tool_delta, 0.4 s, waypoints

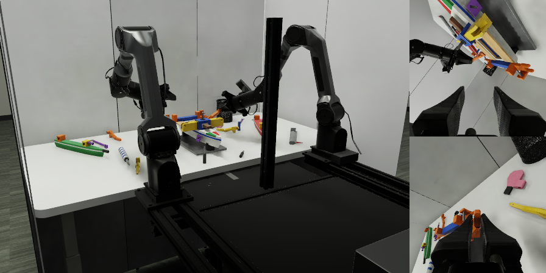R 72 327 1468, -69 38 62, 66 69 31, 10. L -135 264 1307, 67 36 65, -71 57 41, 41. Camera 453, 0 29 96, 100 1 0

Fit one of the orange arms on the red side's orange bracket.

R518484502504503499490 L500500500500500500501
